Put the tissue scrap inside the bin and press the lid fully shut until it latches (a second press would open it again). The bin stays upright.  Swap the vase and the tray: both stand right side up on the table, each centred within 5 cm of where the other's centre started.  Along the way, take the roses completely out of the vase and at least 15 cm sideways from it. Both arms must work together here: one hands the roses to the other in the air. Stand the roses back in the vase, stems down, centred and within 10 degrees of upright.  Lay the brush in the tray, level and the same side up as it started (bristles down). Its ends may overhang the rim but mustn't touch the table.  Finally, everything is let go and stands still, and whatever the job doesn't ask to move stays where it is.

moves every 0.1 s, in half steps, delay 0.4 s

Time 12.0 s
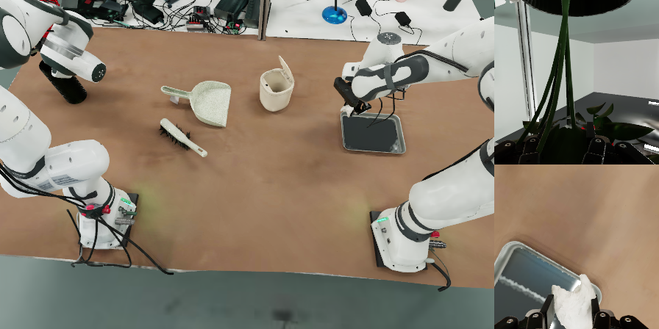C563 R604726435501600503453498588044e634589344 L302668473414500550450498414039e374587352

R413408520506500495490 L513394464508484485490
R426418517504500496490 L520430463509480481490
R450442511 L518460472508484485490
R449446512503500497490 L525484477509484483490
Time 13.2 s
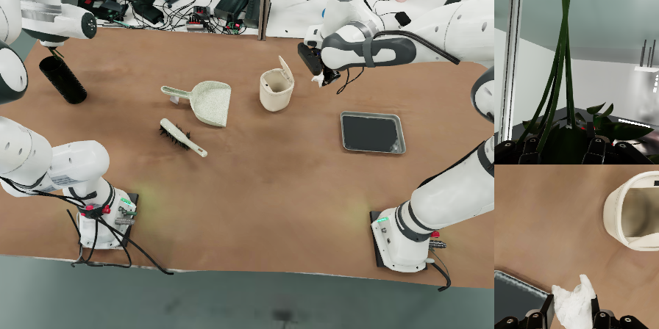C563 R572697445507599510454494589044e628590344 L308645465408514535466513407039e381584334

R421468521 L525510471511476482490
R410466526502498496490 L528516469512472478490
R424476521 L524510476512478484490
R420490522502498496490 L525514477512478484490
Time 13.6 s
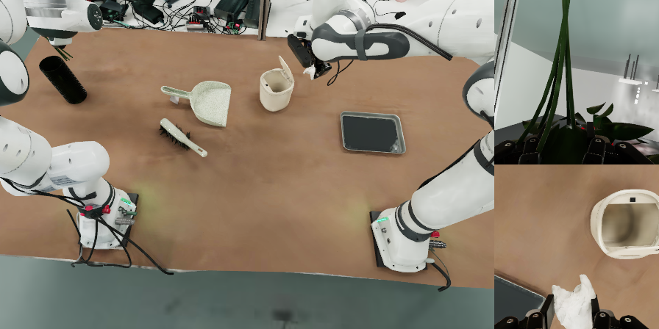C563 R563691448508599512454492589044e625592347 L311647462406521527477520405039e382584334

R414502525503498494490 L527522476514474479490
R403508527503498494490 L531528472514470477490
R419506518 L525518480512476484490
R414516519500498497490 L526522481512476484490
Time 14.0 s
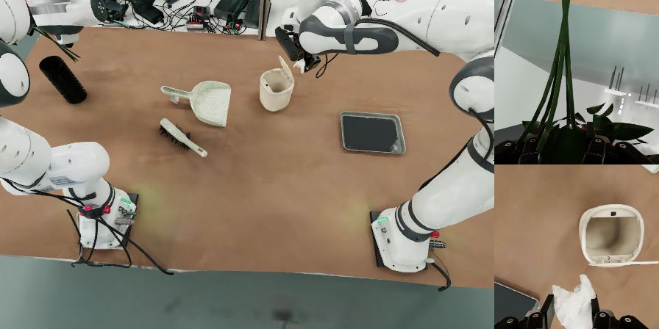C563 R553687452509599514455492589044e621595352 L314650459406529520487525404039e382584334

R417522522503498497490 L528530480512474481490
R408526524504498496490 L531536474514470477490
R423520517 L526526481511476482490
R430538513 L528528480511474482490
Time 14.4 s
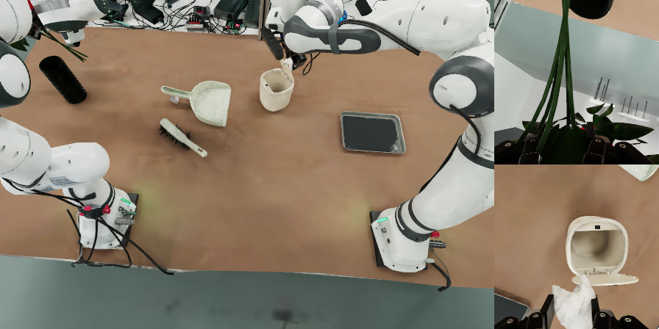C563 R543689455512598516455491589044e615600358 L317654456408537513499530405039e382584335

R439552513502498496490 L532534476512472481490
R446560512 L535538473512470478490
R457566507 L542548469515466472490
R467568503 L547556465517462468490
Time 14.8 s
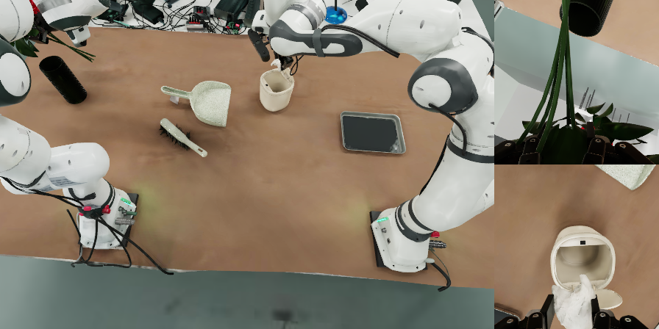C563 R533694459513598518455490589044e609607364 L321659453412546507511534407039e382585336

R476544500 L551564461517458465490
R482520501 L553566460517456465490
R483498499 L553568460517456463490
R483486496503496500490 L553570460517456463490
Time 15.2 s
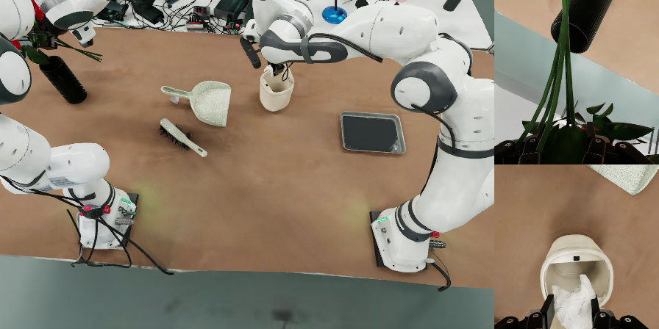C563 R528706460514597517456491589043e605614368 L326667449420560498530538412039e382585337

R483484496503494500490 L551572461517456463490
R485488495503494500490 L553574463519458461490
R485490492 L555580460519458461490
R485490492 L555580460519460464490
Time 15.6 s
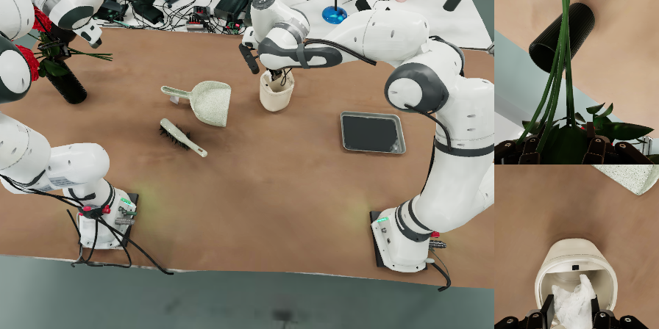C563 R528709461514598517456491589043e604616369 L332676443431572490550537422039e382585337

R485490492 L544562465514468474490
R485490492 L540554469511474479490
R485490492 L537544472509480483490
R485490492 L535540473509482486490
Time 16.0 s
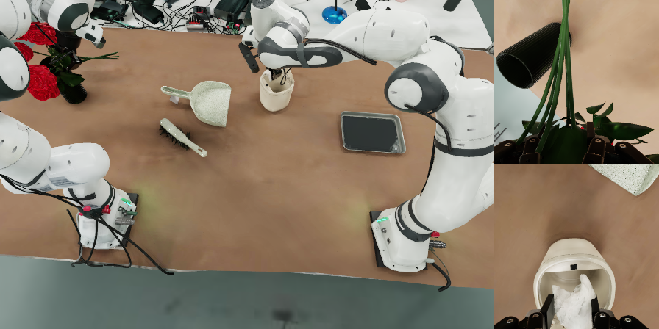C563 R528708461514598517456491589043e604616369 L339687439449585485570531436039e381585338

R488490492 L531536474508484488490
R493492495 L529530476506486489490
R500494497 L526522478506486492490
R503494500 L525518480506488492490
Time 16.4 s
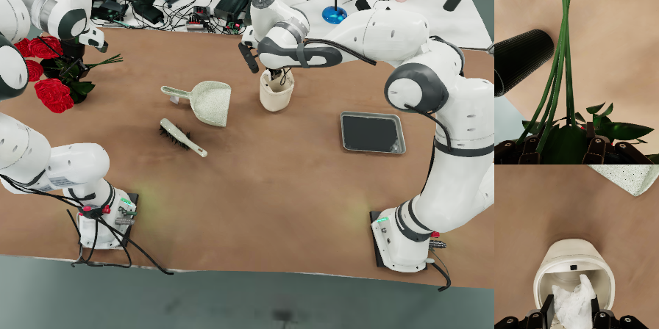C563 R527708461514597518456490589043e603616369 L343695436457589485577527443039e380585338

R506494500 L523516481506488492490
R504494499 L523516481506488492490
R504496499 L523514481505488493490
R503496497 L521510481505490493490
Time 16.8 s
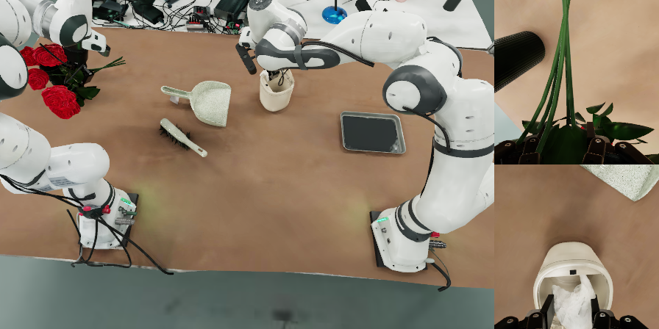C563 R526708460514597519455490589043e602616368 L345700434461591485580525446039e380585338

R503496497 L519504485503490494490
R503496497 L518502487503492494490
R503496497 L516498488504492496490
R503496497 L516498488504492496490
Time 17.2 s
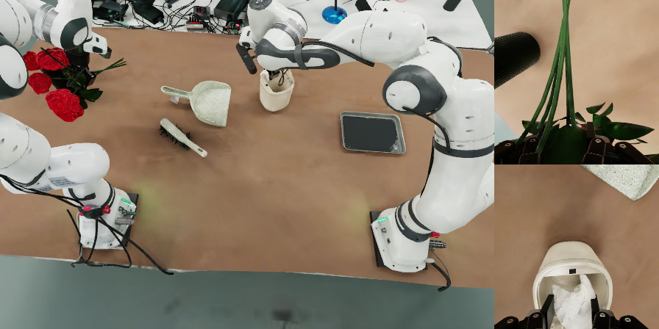C563 R526708460514597519455490589043e602616368 L346702433463592485582524448039e380585338

R503496497 L515498486503492497490
R503496497 L515498486503492497490
R503496497 L515498486503492497490
R502496496 L515498486503492497490
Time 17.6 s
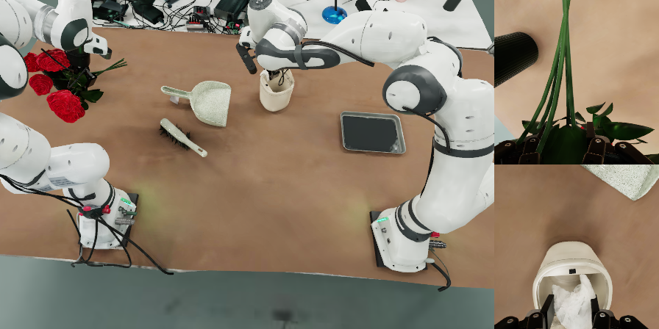C563 R526708460514597519454490588043e602616368 L346702434463592485582524448039e380585338

R502498496 L515498486503492497490
R502500493 L515498486502492496490
R502502493 L513496488502494496490
R502502493 L507494490
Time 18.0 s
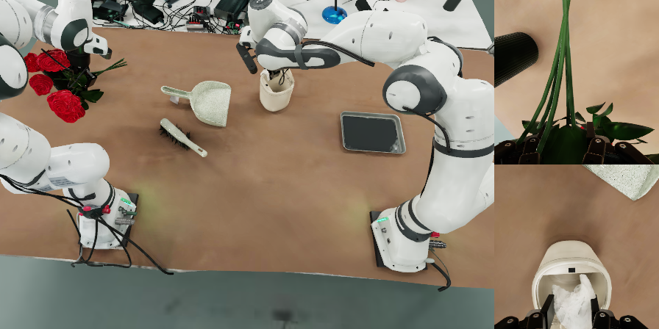C563 R526707461514597519454489588043e602616368 L346702433463592485582524448039e380585338

R502502493 L505492490
R502502493 L505492490
R502502493 L505492490
R502502493 L505492490
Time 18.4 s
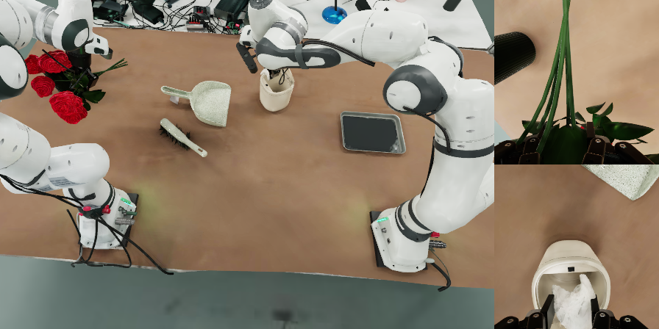C563 R526707461514597519454489588043e602615368 L347703433465592485583523450039e380585338

R502502496 L505492490
L503492492
L502492493
L500494494
L500496494
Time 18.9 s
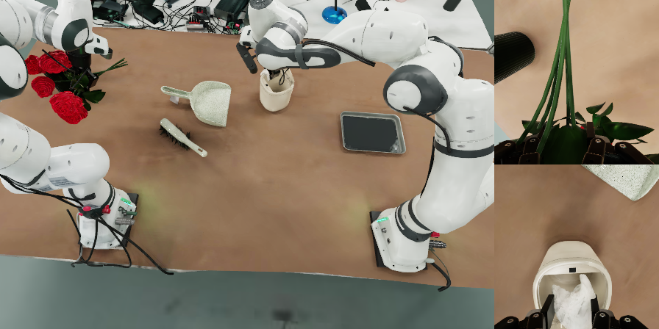C563 R526707460514597519454490588043e602615368 L348703433466593485584523451039e380585337

L499498496
hold
hold
hold
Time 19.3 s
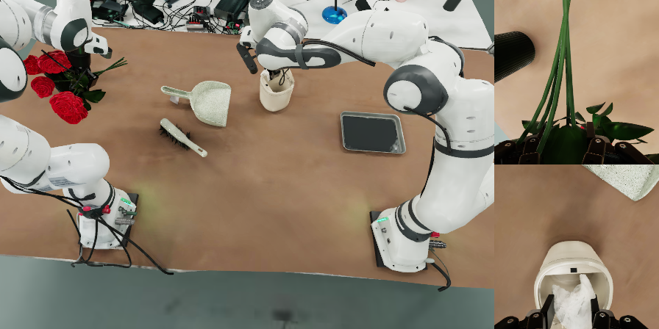C563 R526707460514597518454490588043e602615368 L348702432466593485584523451039e380584336

R510512507505500493490 L509516492500498500490
R519522515506500486490 L516532485500496497490
R536542530512500475490 L526556478503494494490
R546558542518498467490 L534572477506492492490
R534552540517498471490 L526560484505494493490
R524562538515500478490 L529566484505494493490
R518564538512502484490 L530572486505496493490
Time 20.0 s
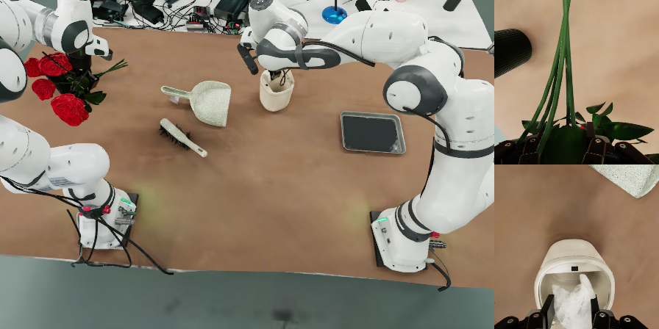C563 R530709461519596520453491588043e601616368 L350706429467593484586522453039e380584336

R521568543512504486490 L537586485505494493490
R512556540512504492490 L533576489503496494490
R505554541512502495490 L532586490500496494490
R503552538510502496490 L533592494500496494490
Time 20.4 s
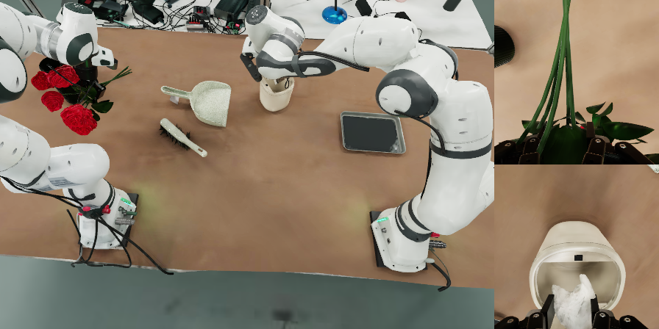C563 R535716463528593523451493587043e599618369 L353713426470594485587521456039e380585336

R499542534510502496490 L527582500
R499540534510502496490 L520588504
R499540534510502499490 L511592509
R496532531510502499490 L504586513
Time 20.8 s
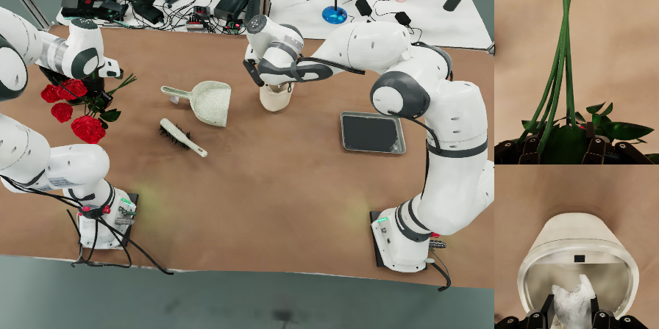C563 R538723466530592524451494587043e598621370 L358723422473595487589519459039e380585339

R495524529510502499490 L499580514
R493518525509500498490 L498570515
R492514524509500498490 L494560517
R492514524509500498514 L491544519
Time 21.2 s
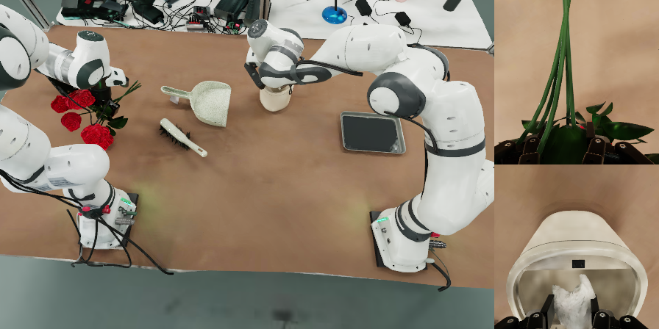C563 R539727467531592524451494587043e598623371 L361734420475596486590518461039e378586347

R492514524509500498513 L489532521
R492514524509500498513 L489524521
R489514521507502499507 L489520521
R488512514 L491520517
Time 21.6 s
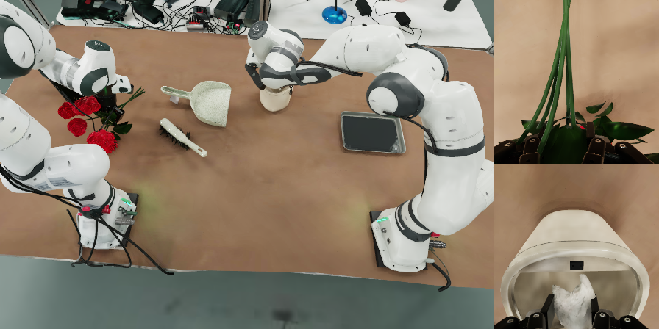C563 R540728467531592524451494587043e598624372 L362740420475596485590517461039e377587352

R488506508 L494518514
R491500505 L495516513
R493496504 L497516511
R494496503 L495514510
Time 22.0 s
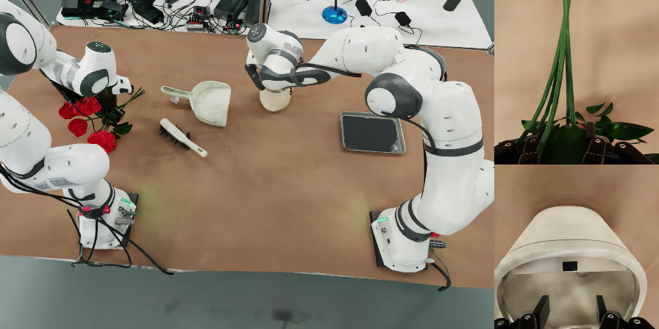C563 R540729469532591527451491587056e597625372 L361741421475596486590518460039e376588354

R496498501 L495514510
L495514510
L495514510
L495514510
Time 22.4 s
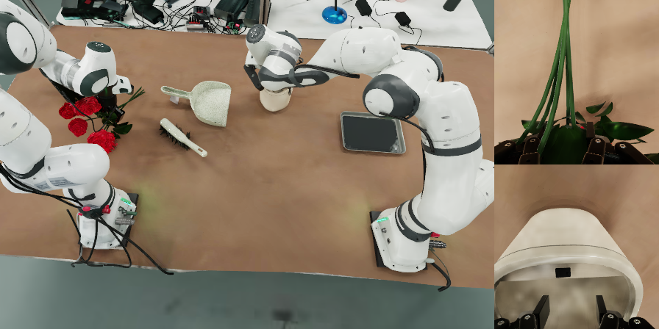C563 R539730470532591528451491587056e597626373 L361741421475596486590518460039e376588355

L497514508500502500532
L500512506500502500532
L503508503500500500532
L503504503500500500523
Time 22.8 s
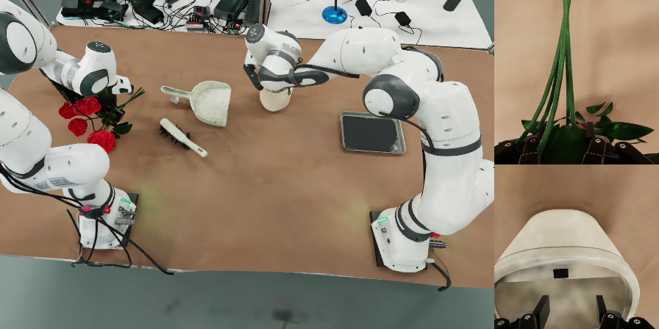C563 R538730470532591528451490587056e597626373 L360741421474596486590518460039e376588356

L504502502500500500511
hold
hold
L504502499
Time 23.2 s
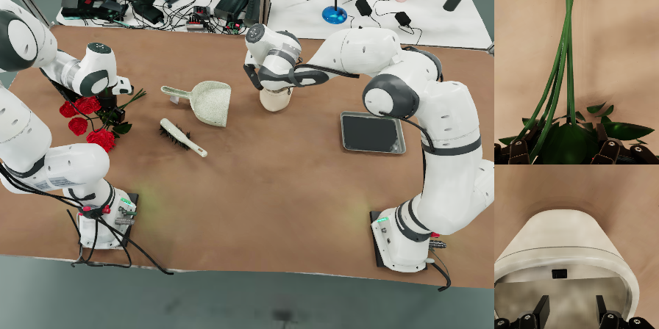C563 R538730470532591527452491587056e597626373 L360743422475596486590518460071e375588357

L504502499
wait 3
R493476493
R485452487
R475426479498500504460
